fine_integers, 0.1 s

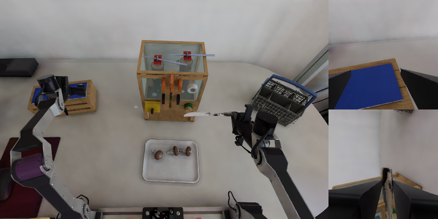R 353 -290 233, 85 7 -52, -52 3 -85, 19. L 550 433 186, 84 14 -52, 6 -98 -17, 87. Camera 5 1 848, 52 -1 -85, -1 -100 1
35272,-28970,23317,-15868,15664,-8182,1944,54991,43333,18555,-26000,404,-14293,8665

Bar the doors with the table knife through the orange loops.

35956,-30131,26713,-14783,14318,-9512,0,54786,42950,17663,-26293,517,-14020,8700
